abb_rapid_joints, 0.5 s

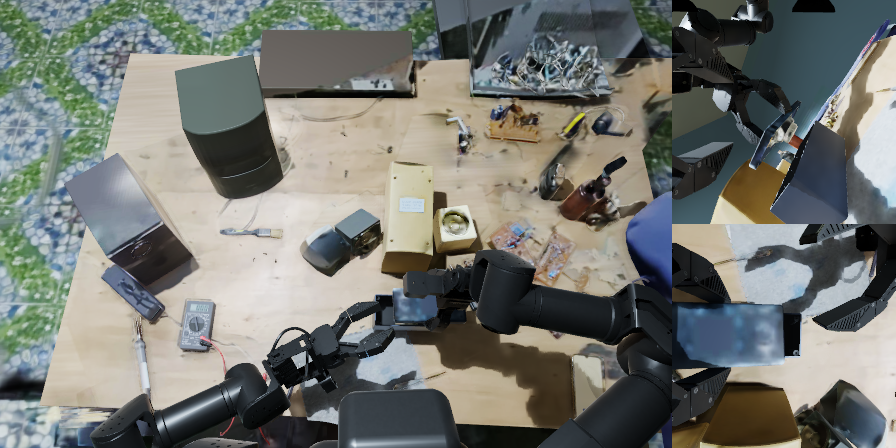R joints -75 -60 79 -135 -43 75 40, 356 -150 121, 1 22 -98, 100 -7 0, 83. L joints -15 59 -63 -126 -115 13 10, 316 -44 185, 38 -92 9, 82 29 -50, 77. Camera 78 57 1282, 40 0 -92, -4 -100 -2
T_ROB_R: MoveAbsJ [-74.8,-59.6,78.9,-135.3,-43.2,75.1,40.4], vmax, fine, tool0;
T_ROB_R: g_MoveTo 82.7;
T_ROB_L: MoveAbsJ [-15.0,59.2,-62.8,-126.1,-115.1,12.8,9.7], vmax, fine, tool0;
T_ROB_L: g_MoveTo 77.2;

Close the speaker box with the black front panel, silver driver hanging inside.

T_ROB_R: MoveAbsJ [-71.9,-57.7,79.8,-133.4,-42.1,73.9,38.0], vmax, fine, tool0;
T_ROB_R: g_MoveTo 41.6;
T_ROB_L: g_MoveTo 78.2;
